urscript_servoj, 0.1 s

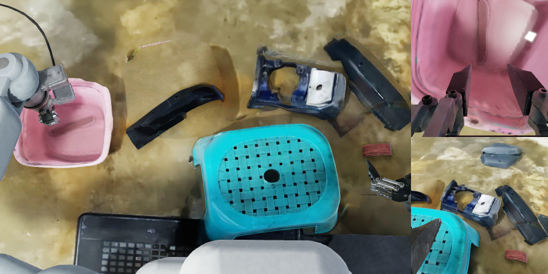R joints -126 63 70 136 33 -26 -23, 306 -331 389, 79 21 -58, 28 -96 3, 101. L joints 34 -33 11 -77 19 32 74, 430 444 176, 0 0 -100, -92 -40 0, 38. Camera 107 52 1444, 21 0 -98, 2 -100 0
servoj([-2.2077, 1.1065, 1.2192, 2.3776, 0.5838, -0.4468, -0.3963]) # right
rq_move(0) # right
servoj([0.5971, -0.5801, 0.1939, -1.3478, 0.3296, 0.5606, 1.2831]) # left
rq_move(159) # left

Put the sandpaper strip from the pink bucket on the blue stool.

servoj([0.5972, -0.6257, 0.2049, -1.2864, 0.3425, 0.5397, 1.2504]) # left
rq_move(158) # left
